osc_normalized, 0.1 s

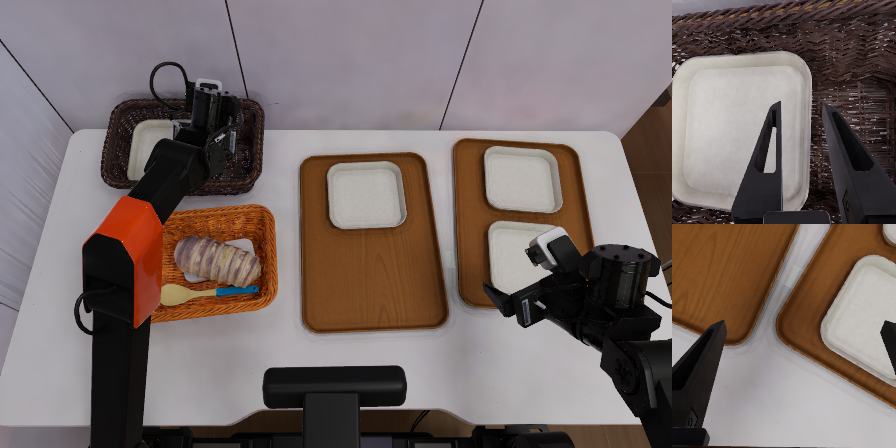R 246 -273 184, 65 30 -69, 42 -91 0, 93. L 553 238 125, 73 25 -63, 9 -96 -28, 25. Camera -1 3 860, 44 -1 -90, -1 -100 1

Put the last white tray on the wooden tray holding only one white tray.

[0.000, 0.000, 0.000, 0.000, 0.000, 0.000, -1.00, 0.023, 0.003, -0.032, 0.030, 0.023, 0.003, 0.45]
